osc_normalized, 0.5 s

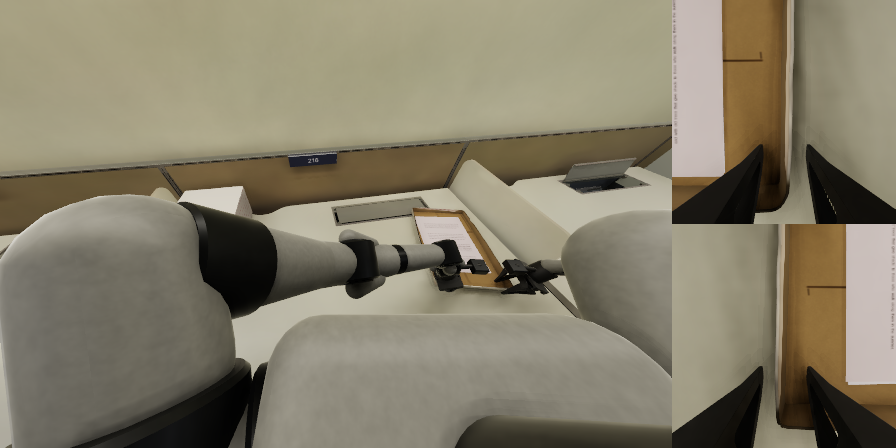R 352 -503 33, 2 45 -89, 100 -5 0, 40. L 362 -325 29, -2 -45 -89, -100 6 -1, 39. Base. Camera 63 62 642, 69 0 -72, 0 -100 0

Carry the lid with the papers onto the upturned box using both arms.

[0.000, 0.003, -0.008, 0.004, -0.004, -0.005, 0.76, 0.000, 0.000, 0.000, 0.000, 0.000, 0.000, 0.76, 0.000, 0.000, 0.000]
